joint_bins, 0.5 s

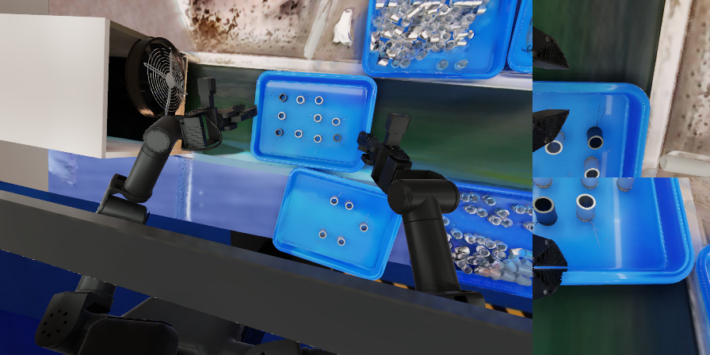R joints -37 -70 57 -83 -105 42 -9, 455 -387 20, 36 27 -89, -8 -94 -32, 3. L joints -46 12 -43 -70 101 54 55, 536 -15 62, 32 -31 -90, -8 -95 30, 46. Camera 453 -329 977, -15 26 -95, 2 -96 -27

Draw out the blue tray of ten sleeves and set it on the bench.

128 128 129 128 128 127 129 0 128 128 128 128 128 128 128 106
